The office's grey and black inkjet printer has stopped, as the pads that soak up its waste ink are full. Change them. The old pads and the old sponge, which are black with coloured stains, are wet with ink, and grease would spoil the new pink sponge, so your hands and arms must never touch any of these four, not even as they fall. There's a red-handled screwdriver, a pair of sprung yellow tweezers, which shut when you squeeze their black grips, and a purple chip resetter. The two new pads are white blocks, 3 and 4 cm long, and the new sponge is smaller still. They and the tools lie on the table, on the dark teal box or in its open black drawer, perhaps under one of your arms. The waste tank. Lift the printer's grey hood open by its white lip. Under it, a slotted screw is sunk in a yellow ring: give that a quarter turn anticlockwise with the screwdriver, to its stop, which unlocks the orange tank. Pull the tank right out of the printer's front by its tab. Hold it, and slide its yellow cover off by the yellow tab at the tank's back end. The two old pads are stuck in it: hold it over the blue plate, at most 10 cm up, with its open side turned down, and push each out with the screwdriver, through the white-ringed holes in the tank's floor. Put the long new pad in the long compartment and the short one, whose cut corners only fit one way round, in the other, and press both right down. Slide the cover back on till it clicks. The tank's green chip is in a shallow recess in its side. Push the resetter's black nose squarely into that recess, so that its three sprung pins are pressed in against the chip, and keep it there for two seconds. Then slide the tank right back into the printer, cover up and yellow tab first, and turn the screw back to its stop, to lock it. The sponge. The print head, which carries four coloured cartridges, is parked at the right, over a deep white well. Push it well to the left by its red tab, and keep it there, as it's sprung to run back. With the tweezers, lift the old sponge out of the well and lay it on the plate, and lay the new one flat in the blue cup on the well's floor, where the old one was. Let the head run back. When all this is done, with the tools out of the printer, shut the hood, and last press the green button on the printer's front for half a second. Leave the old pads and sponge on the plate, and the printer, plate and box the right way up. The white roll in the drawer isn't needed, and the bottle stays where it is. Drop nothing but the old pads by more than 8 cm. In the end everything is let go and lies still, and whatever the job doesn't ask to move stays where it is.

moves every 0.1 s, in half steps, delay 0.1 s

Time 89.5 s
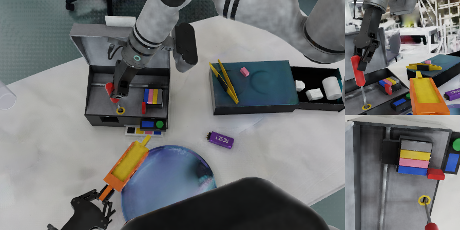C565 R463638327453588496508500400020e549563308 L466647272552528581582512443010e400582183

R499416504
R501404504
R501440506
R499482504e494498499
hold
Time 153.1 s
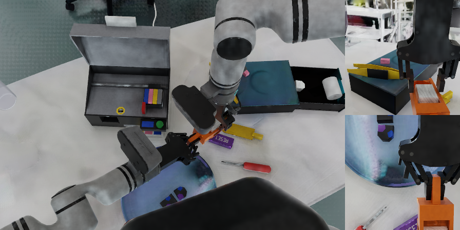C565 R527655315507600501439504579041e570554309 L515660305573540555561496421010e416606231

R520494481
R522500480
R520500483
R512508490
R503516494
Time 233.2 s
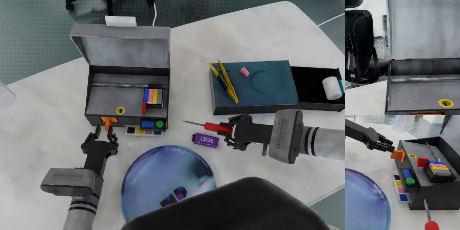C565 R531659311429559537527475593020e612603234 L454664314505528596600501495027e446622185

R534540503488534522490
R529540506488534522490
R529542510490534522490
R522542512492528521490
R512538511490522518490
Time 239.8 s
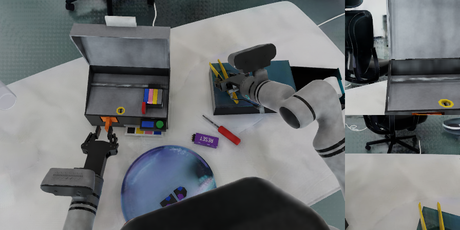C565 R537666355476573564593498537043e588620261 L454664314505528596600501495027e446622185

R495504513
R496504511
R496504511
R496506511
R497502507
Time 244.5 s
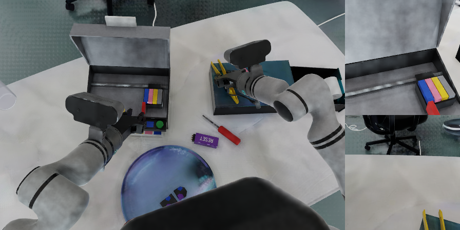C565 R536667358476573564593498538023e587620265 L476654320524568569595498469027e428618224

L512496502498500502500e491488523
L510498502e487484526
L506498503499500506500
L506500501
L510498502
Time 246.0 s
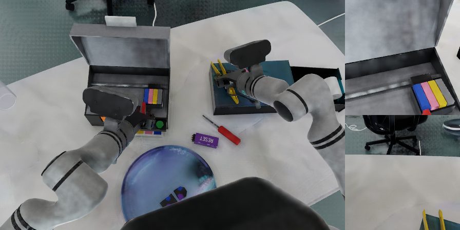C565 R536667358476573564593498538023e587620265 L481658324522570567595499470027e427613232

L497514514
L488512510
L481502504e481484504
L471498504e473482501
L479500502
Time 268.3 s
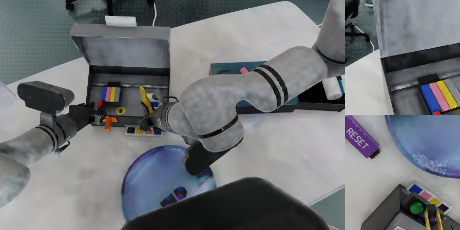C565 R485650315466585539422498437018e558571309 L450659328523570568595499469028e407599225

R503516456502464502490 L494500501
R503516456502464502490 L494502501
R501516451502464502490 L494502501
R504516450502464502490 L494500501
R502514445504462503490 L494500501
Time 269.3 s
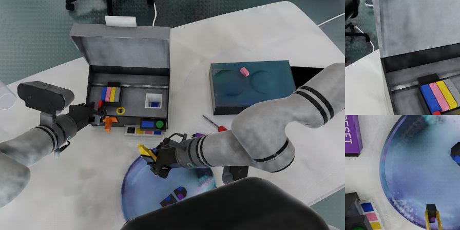C565 R486658290445583514477501403018e573575308 L450659328523570568595499469028e407599225

R501528486502490500490 L494502501
R502528488500494500490 L494500501
R500522492e517538487 L494500501
R501520496e517540485 L494502501
R501518496 L494502501
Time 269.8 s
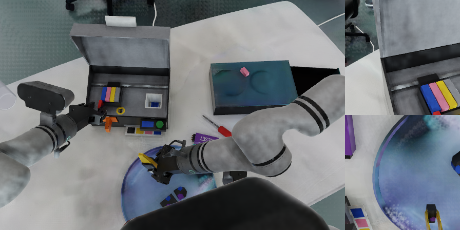C565 R486664288444582511483502402018e575581306 L450659328523570568595499469028e407599225

R500514498 L494500501
R500514498 L494500501
R500516498 L494502501
R498514498e513528486 L494502501
R498510498e513528486 L494500501
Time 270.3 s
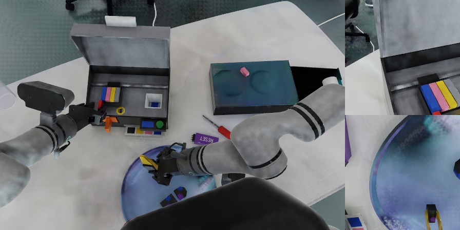C565 R486667288444582511483502402018e576585304 L450659328523570568595499469028e407599225

R501506496 L494500501
L496502501
L496502501
L494500501
L494500501
L494500501
L494500501
L494502501
L496502501
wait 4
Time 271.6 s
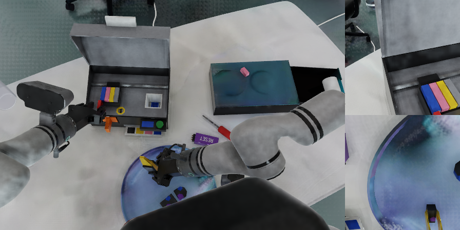C565 R486668287444582511482501402018e577588303 L449660328522570568595500469028e407599225

hold
hold
R500500500500500500514
R500500500500500500505
hold
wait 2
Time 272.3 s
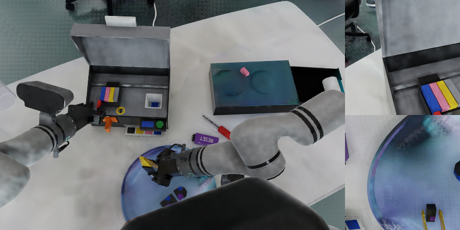C565 R486668287444582511482501402024e577588303 L449660328522570568595500469028e407599225

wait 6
R500480500
R500458500
R503450505
R507454507
R515456519
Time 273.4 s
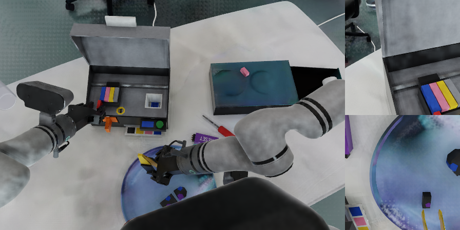C565 R486660287444582511482501402023e578582305 L449660328522570568595500469028e407599225

R521458529
R530452543
R535444550
R542436557
R543432559
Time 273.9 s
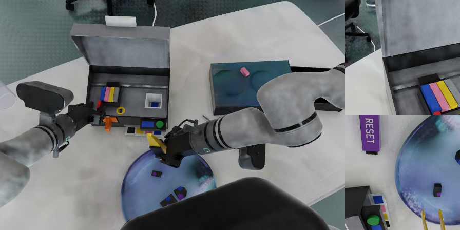C565 R493648295444582510483501401023e585565306 L449660328522570568595500469028e407599225

R527458540
R508484522
hold
hold
hold
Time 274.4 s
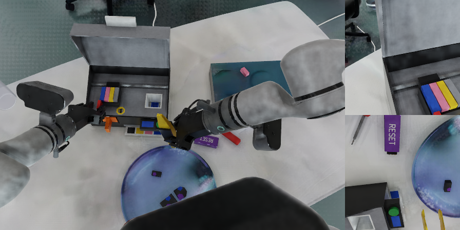C565 R497641301444582511483501402023e591553303 L449660328522570568595500469028e407599225

R503502517502504498500e500500500
R511508557505516495500e498504502
R524514607508530491500e495510503
R541518645509544487500e493516505
R566520666507556483500e490520508
R589518668506564481500e488524508
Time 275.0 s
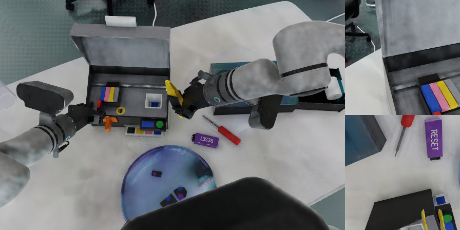C565 R504643326456585529458509410023e590555304 L449660328522570568595500469028e407599225

R612516656504568480500e488524508
R625516630501570482500e489524506
R631514601497568483500e489524506
R625514569495562485500e491522504
R610514542494554489500e491520504
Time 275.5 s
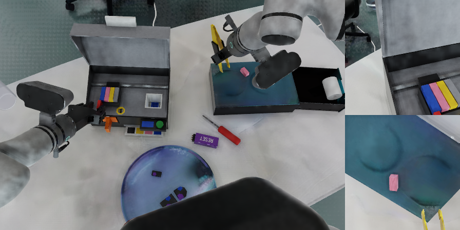C565 R535647362496588547416522451023e587560305 L449660328522570568595500469028e407599225

R582512520493540493500e495516503
R549508508495524495500e496510501
R518504500496508497500e498504500
hold
hold
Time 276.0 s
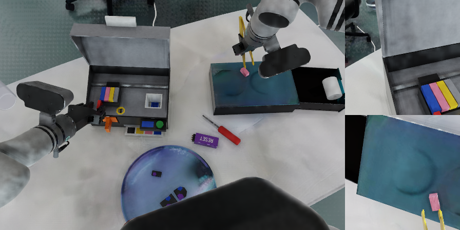C565 R550648366512590542407525472023e585563306 L449660328522570568595500469028e407599225

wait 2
R498512498502500502500
R498522498503500505500
R497526495
R499516496
R496512497
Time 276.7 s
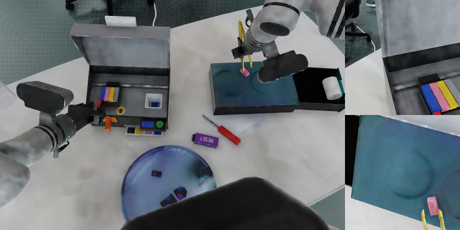C565 R550652366510590543407524473023e586565305 L449660328522570568595500469028e407599225

R500514500
R500516500
R502516500
R500516500
R500512500
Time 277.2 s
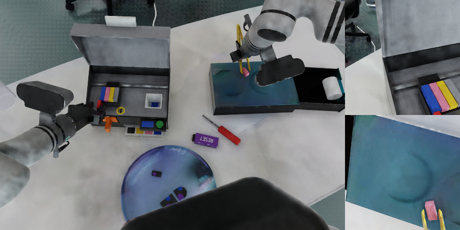C565 R550655365510590543407523472023e586567305 L449660328522570568595500469028e407599225

R500506500
hold
hold
hold
R502500500502500500484
R500500500502500500484
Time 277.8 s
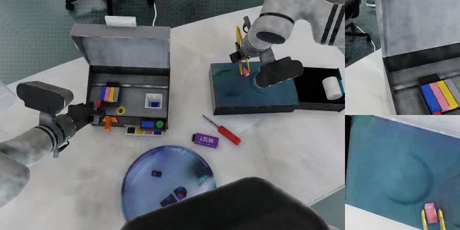C565 R550656365510590544407523473021e586568305 L449660328522570568595500469028e407599225

R500500500500500500491
R500500500500500500491
R500500500500500500491
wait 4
R500476500
R500452500
R498446502
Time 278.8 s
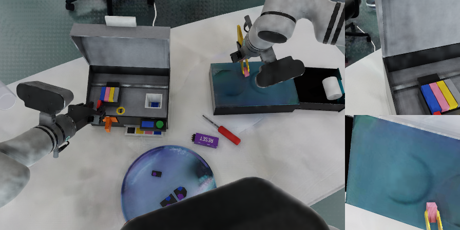C565 R550654365510590543407523473017e586567305 L449660328522570568595500469028e407599225

R496454497
R482470486502502502490
R472482478503504505490
R452490472503506505490
R438494472503508505490
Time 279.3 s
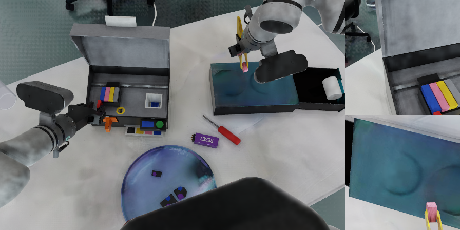C565 R545645362509589545405521476017e586562306 L449660328522570568595500469028e407599225

R445498477503502505490
R449498478503502505490
R443496477505508505490
R428498472505506507490
R431498466505506507490
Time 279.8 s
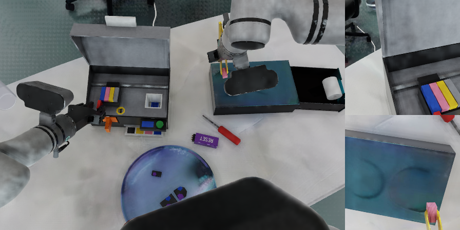C565 R531644356507588547403517484017e576564308 L449660328522570568595500469028e407599225

R436496463505506507490
R436494461505504505490
R439494458505506505490
R442494454505506507490
R442492452503506507490
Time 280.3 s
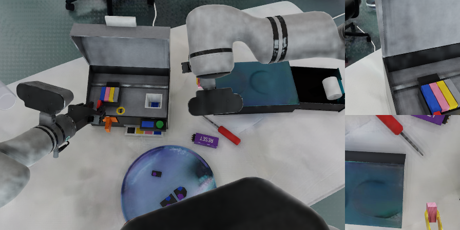C565 R515643346505586551401510493017e562566309 L449660328522570568595500469028e407599225

R439492458503506505490
R436494461505506505490
R436496463505506507490
R435502479505504507490
R436504494505504505490
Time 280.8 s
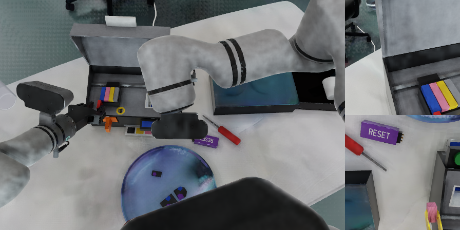C565 R499642337504584554400504500017e547568307 L449660328522570568595500469028e407599225

R445504498503502505490
R466504495
R477504504502502502490
R474506509
R474506507
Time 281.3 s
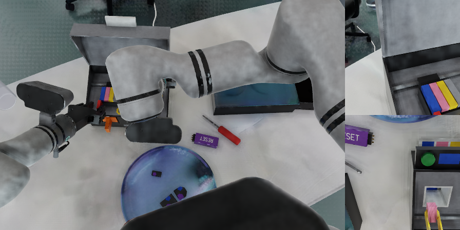C565 R489643337502583556400501503017e538570303 L449660328522570568595500469028e407599225

R483504503
R492508500
R496512501502500502490
R498514502
R498514500
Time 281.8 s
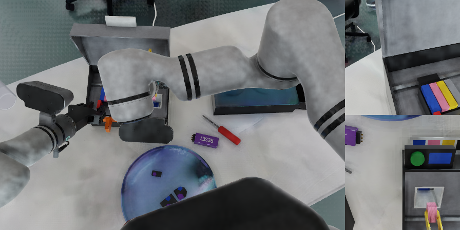C565 R486645338502583556400500503017e535571302 L449660328522570568595500469028e407599225

R496514499
R498512502
R500506502
hold
hold
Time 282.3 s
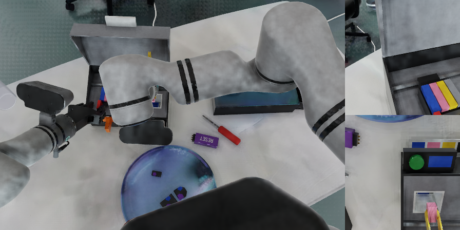C565 R485647338501583556400500503018e535573302 L449660328522570568595500469028e407599225

hold
R502516500498502500490
R504532501496502499490
R504538499
R500536498
R498534498
R498530498
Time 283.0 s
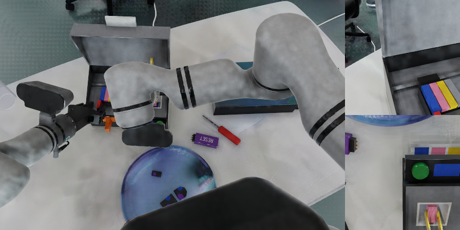C565 R486655339502583555400500504018e535576301 L449660328522570568595500469028e407599225

R500522498
R500518498
R500516498
R500514498
R500510500
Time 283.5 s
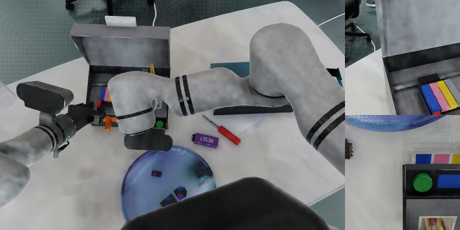C565 R486660338502583555400500504018e535579300 L449660328522570568595500469028e407599225

R501506496
R501502494
R500502490
R500500490
R499500494
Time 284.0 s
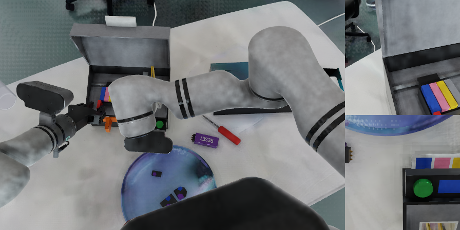C565 R486661338502583555400500504018e535580300 L449660328522570568595500469028e407599225

R499500496
R499500496
R501502496
R501502496
R499502496
R499502496
R501502496
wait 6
R500502498500500500514
R500500498500500500505
R500498502
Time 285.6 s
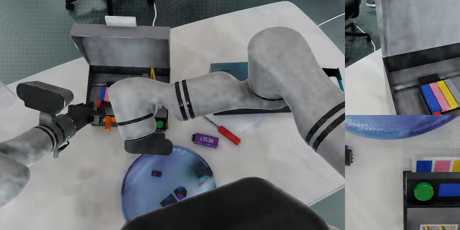C565 R486662336502584555400500504023e535580300 L449660328522570568595500469028e407599225

R499496506
R499496506
R499496506
R499496506
R499496506
R501498506
R501498504
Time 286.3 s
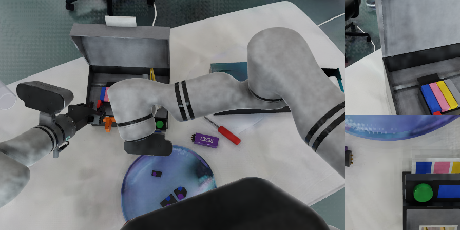C565 R486662336502583555400500504023e534580300 L449660328522570568595500469028e407599225

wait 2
R502476502
R502454502
R497444504
R499446504
R498452500487500502500
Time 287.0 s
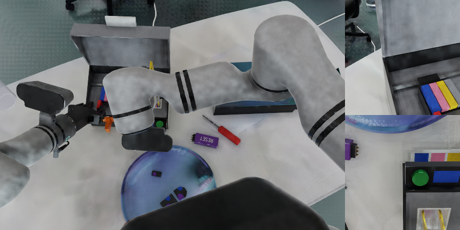C565 R486653337502583555400500504023e535575301 L449660328522570568595500469028e407599225

R498458498475500501500
R500466502471502502500
R500474498469502502500
R498486500481502502500
R498494502
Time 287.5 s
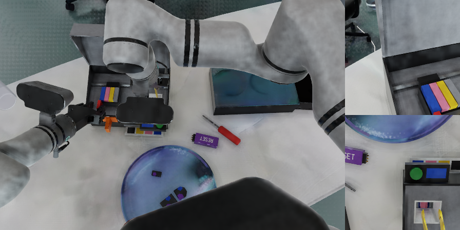C565 R486645335502594535400500503023e537568303 L449660328522570568595500469028e407599225

hold
hold
hold
R497490493
R498480487
R500480488
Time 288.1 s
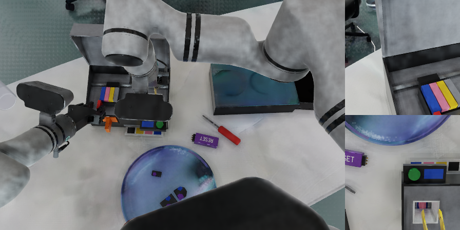C565 R485643334501594534400500504023e537567303 L449660328522570568595500469028e407599225

R502484492
R500486492
R504494491498502500500 L512500500498498502500
R510500492494504501500 L525500499
R514502492491504502500 L535498499
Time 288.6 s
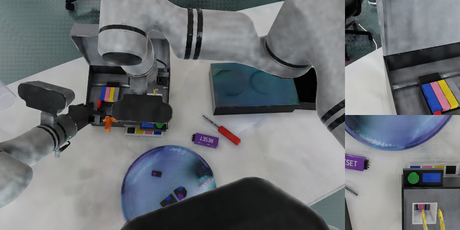C565 R486640332501594533400500504023e537566303 L450660328520571567596500471028e408600226

R515502495491504502500 L535498499
R513502494494502501500 L531498500
R518504491491504502500 L531498500
R523508486487506504500 L533498500
R527510487485508503500 L535498499
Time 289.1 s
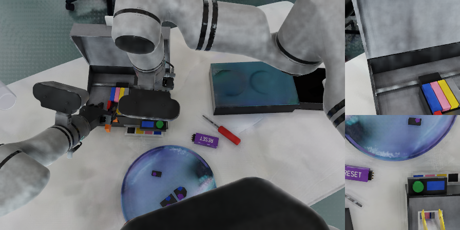C565 R489641329500597525400497508023e541566305 L456660328520571567596500471028e411603228

R525512487485506503500 L535498499
R523510488487506502500 L531498500
R524510490489506502500 L529498499
R525512489489506504500 L529496499
R525514489489506504500 L529496499
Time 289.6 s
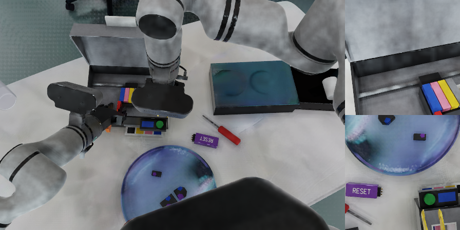C565 R495644326498599514401496514023e548569307 L463660327520571567596500471028e415606230

R523514488487506504500 L529496499
R523514488487506504500 L531498500
R520512490491506502500 L527498499
R520512490491504502500 L525496499
R521514488489504504500 L523496498
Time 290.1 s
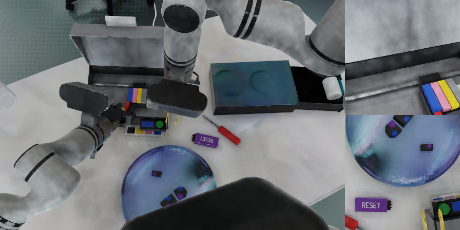C565 R500647323495600504402495519023e555572308 L468660327520571567596500471028e418608232

R525516489489506504500 L525496499
R523514488489506504500 L525498499
R523514488489506504500 L525498499
R523514488489506504500 L525496499
R516510491493504503500 L518496500
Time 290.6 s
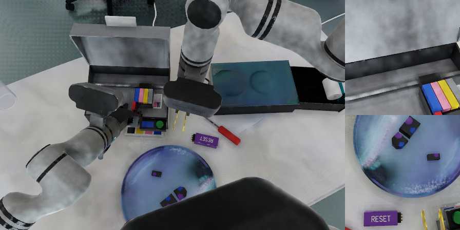C565 R506651320492599494403494524023e562575308 L473660327520571567596500471028e421609233

R514510491493504503500 L516496499
R517512487491504502500 L516498499
R523514488489504502500 L516498499
R523512486489506504500 L516496499
R525514489489508504500 L516496499
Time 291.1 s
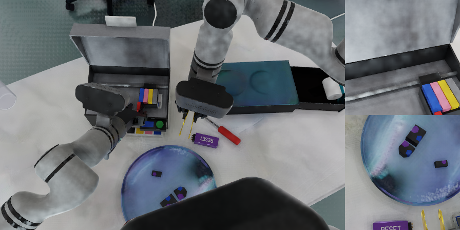C565 R511654317489599487404493528023e567578308 L476660327520571567596500471028e423610234

R523514488491506504500 L516498499
R516510491493504503500 L514498501
R516508489493504503500 L512496500
R519510487491504504500 L511496498
R523512486489506504500 L513496498
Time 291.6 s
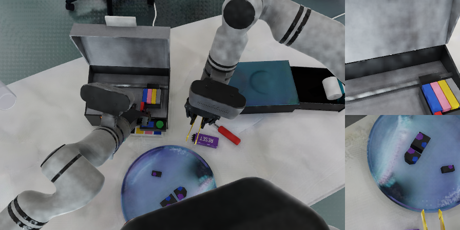C565 R515657314485597480406492533023e574581306 L478660327520571567596500471028e424611235

R523512486489508504500 L515496499
R523512486489506504500 L515496499
R525514487489506504500 L515496499e496492509
R516508491494504501500 L515496497e494490509
R516508491494506501500 L507490497
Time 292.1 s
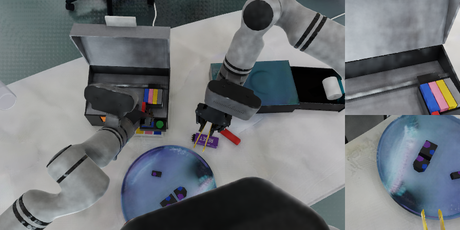C565 R521660310481594472408493538023e580584304 L479660326520572567596500471028e425610236

R519510485491506504500 L503488493
R523512484489506504500 L502490490
R523510484489506504500 L502492490
R523510484489506504500 L502490490
R525512485487508502500 L502490490
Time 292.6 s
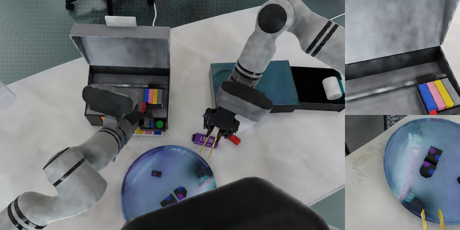C565 R526662307476591465410492542023e585587301 L479658325520571567596501470028e423609236

R516506491494506501500 L501494494
R514506489493504503500 L502490490
R517508485491504504500 L501484486
R524512482489508502500 L499482484
R522510482489508502500 L497482483
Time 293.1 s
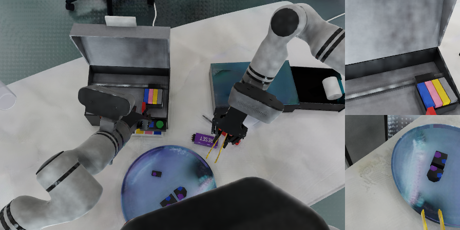C565 R530664303472587459412494547023e589589299 L478656323520571567595501470028e422609235

R524512482489506504500 L499480484
R524512482489506504500 L499482484
R514508489492506500500 L502488488
R512508488493504503500 L503496494e491492502
R516510483491506504500 L505498497e491492502
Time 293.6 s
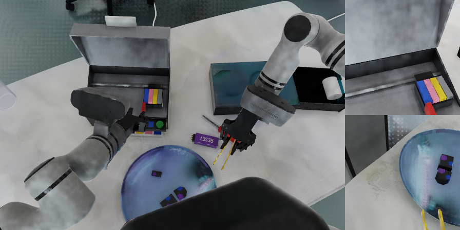C565 R535667300468583454415495552023e592591295 L477652319520571567596501471028e420608234

R522514480489508502500 L507496497
R520514481491506502500 L509496498
R518514481491506504500 L509496498
R518514481489506504500 L509498498
R513510484491506502500 L509498498
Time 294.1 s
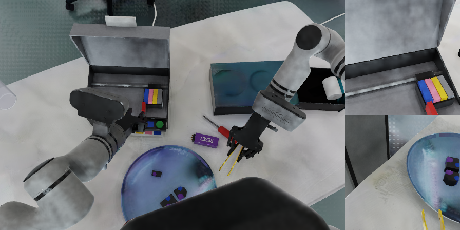C565 R540670296462578450418496557023e595594292 L477652319520571567596501471028e419607234

R511512486493504503500 L509498498
R511514488493504503500 L508496500
R511516488494504501500 L508496500
R511514488494504501500 L506498499
R511512488496504501500 L506498499
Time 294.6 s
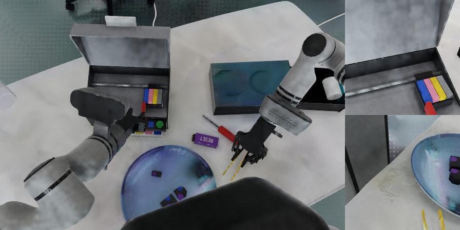C565 R543673293459575448420498560023e596596290 L477652319520571567596501471028e419607234

R509510487496502501500 L504498499
R506510491496502501500 L504498499
R503508493 L504498499
R501508494 L504498499
R501510494 L504498499
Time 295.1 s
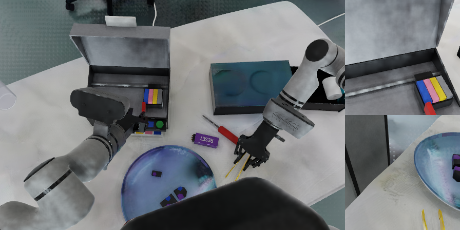C565 R544676292457573447421499562023e596597289 L477652319520571567596501471028e419607234

R501512496 L504498499
R503510496 L504498499
R502510498
R500510498
R498510498 Le493492503
